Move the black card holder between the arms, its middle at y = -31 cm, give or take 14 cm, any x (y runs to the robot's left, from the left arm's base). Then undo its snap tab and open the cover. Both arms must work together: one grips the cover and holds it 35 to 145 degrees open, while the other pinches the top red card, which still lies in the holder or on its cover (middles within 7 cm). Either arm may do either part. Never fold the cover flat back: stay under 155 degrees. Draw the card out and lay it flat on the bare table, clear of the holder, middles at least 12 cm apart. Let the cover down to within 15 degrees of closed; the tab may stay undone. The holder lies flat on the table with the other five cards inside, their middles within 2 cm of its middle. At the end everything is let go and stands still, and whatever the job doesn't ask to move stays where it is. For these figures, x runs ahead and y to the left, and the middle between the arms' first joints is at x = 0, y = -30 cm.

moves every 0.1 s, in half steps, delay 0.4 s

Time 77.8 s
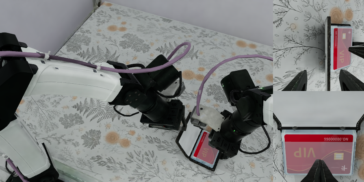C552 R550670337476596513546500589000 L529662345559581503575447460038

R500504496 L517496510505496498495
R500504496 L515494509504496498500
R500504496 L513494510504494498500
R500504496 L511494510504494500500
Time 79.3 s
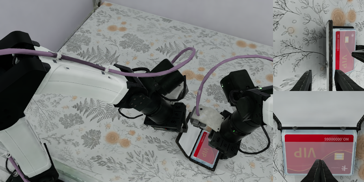C552 R550670337477596512546500589000 L531664346558581505576448460028

L503496501
L503496501
L503496501
L503496501
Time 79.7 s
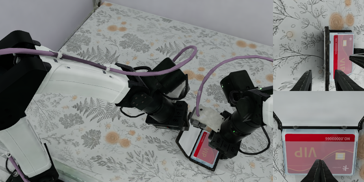C552 R550671337477597512546500589000 L532663347558581506576448460028

L503496501
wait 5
L500498500499500498495
L500500500499500498495
L500500500499500498494
L500500500500500500494
L497500499500500500494
L497502499500500500494
L497502499500500500494
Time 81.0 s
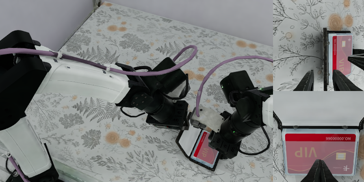C552 R550671336477597512546500589000 L532663347559581507576448460023

L497502499500500500494
L497502499498500501495
L497502499498500501495
L497502497498500501495
